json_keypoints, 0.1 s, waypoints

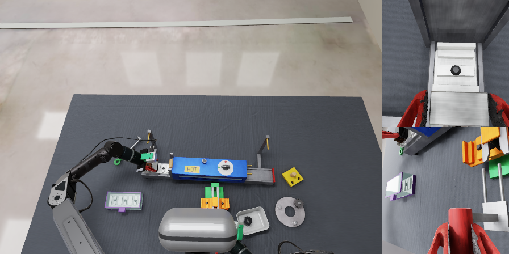R 178 -83 146, 64 55 -54, -2 -69 -73, 18. L 482 198 114, -5 -64 -76, -100 7 0, 44. Camera 62 -3 1261, 48 2 -88, -1 -100 -2
{"right": {"points": [101.7, -148.8, 210.9, 178.6, -69.6, 160.1, 177.8, -95.6, 132.6]}, "left": {"points": [488.3, 274.7, 205.4, 450.5, 200.0, 113.7, 514.3, 195.2, 113.6]}}

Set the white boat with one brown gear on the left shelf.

{"right": {"points": [101.0, -148.2, 210.8, 178.4, -76.0, 153.5, 178.0, -89.8, 139.0]}, "left": {"points": [487.8, 272.2, 198.7, 471.2, 195.7, 107.2, 491.1, 194.1, 107.1]}}
